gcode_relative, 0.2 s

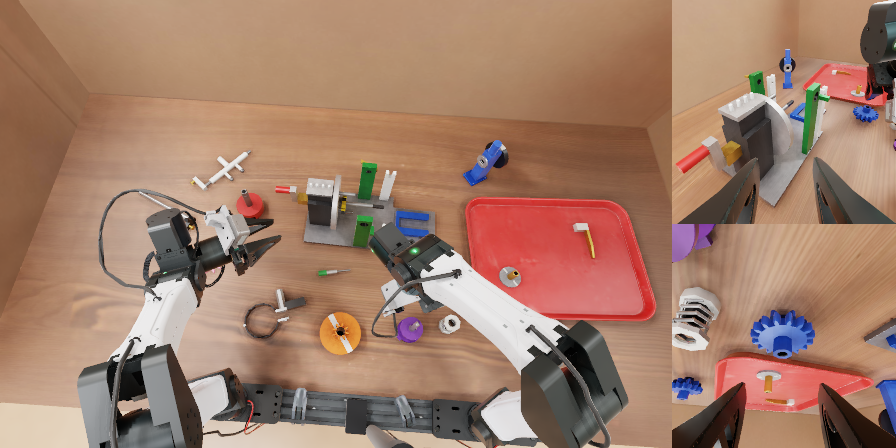R 254 -153 96, 21 -46 -86, 91 41 0, 48. L 309 191 181, 51 -85 -14, -86 -51 1, 36. Camera 36 57 868, 40 1 -92, 7 -100 2

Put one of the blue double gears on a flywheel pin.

T1 G91 G1 X4.9 Y-6.6 Z-16.0 A0.0 B-0.5 C-0.7 S47.4
T2 G91 G1 X0.0 Y0.0 Z0.0 A0.0 B0.0 C0.0 S36.9
